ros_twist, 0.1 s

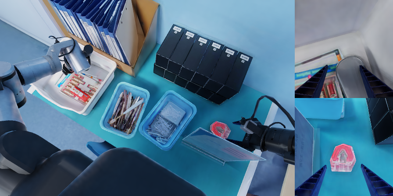R 424 -259 90, 0 61 -79, 100 -1 -1, 80. L 357 564 16, 10 52 -85, 97 -25 -4, 72. Camera 150 0 867, 27 16 -95, 50 -87 0

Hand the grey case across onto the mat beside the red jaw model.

right_twist: {linear: {x: 0.001, y: -0.007, z: 0.015}, angular: {x: 0.00, y: 0.00, z: 0.00}}
right_gripper: {position: 0.080}
left_twist: {linear: {x: -0.001, y: -0.008, z: 0.001}, angular: {x: -0.15, y: 0.06, z: 0.11}}
left_gripper: {position: 0.072}
